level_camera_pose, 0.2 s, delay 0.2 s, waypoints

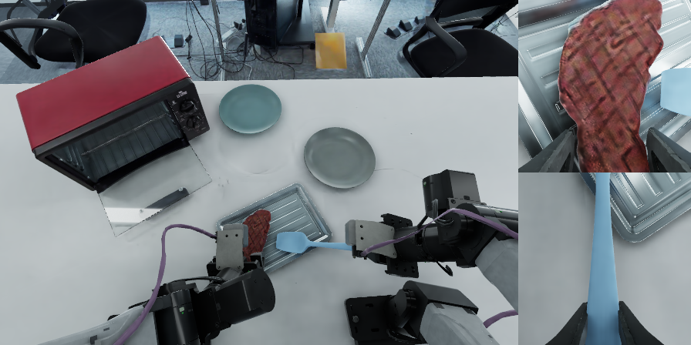R 201 532 83, -42 90 9, 12 -4 99, 16. L -34 556 68, 30 78 54, 94 -34 -3, 47. Camera 591, -3 90 44, 100 3 0
R550633271458590509512496599016 L492639267530578554594466497047

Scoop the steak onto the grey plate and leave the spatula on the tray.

R550633271459591508512496599000 L493639266533579552593463497032
